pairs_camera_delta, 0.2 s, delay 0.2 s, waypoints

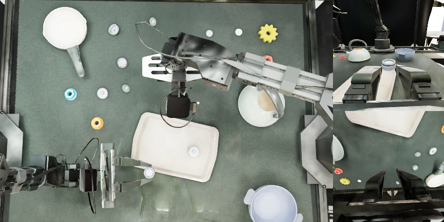R 20 -92 769, -5 10 99, -100 0 -5, 30. L -46 147 748, 100 -1 -5, 0 99 -11, 24. Camera 856, 3 -11 -99

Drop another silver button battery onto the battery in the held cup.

R: position x=+19 y=-56 z=+37 rotation rx=-0.6 ry=+1.6 rz=+0.4 grip=+1 | L: position x=+0 y=+0 z=+0 rotation rx=+0.1 ry=-0.4 rz=+0.1 grip=-9
